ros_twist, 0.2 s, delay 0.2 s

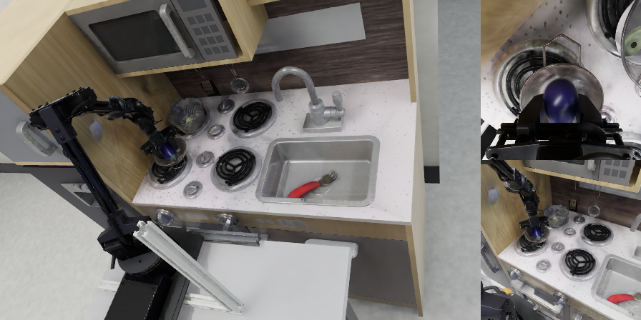R 307 137 62, 1 0 -100, 74 -67 0, 35. Camera -206 -498 700, 53 46 -72, 26 -89 -37

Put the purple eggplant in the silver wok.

twist: {linear: {x: 0.005, y: 0.009, z: 0.005}, angular: {x: 0.01, y: -0.03, z: 0.03}}
gripper: {position: 0.050}
